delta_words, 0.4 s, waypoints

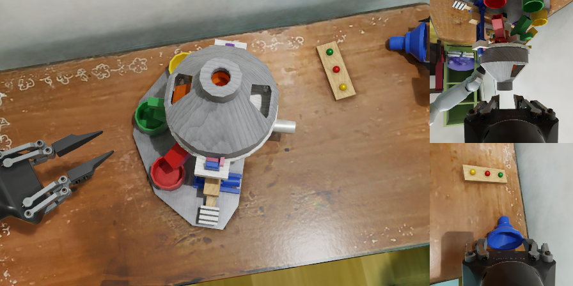R 340 833 372, -41 82 41, -5 -47 88, 66. L -151 599 138, 85 14 50, -51 0 86, 27. Camera 864, -2 97 23, 100 2 0

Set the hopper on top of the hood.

R right 3 down 1 near 1 tipaway 0 close 40 L open 1
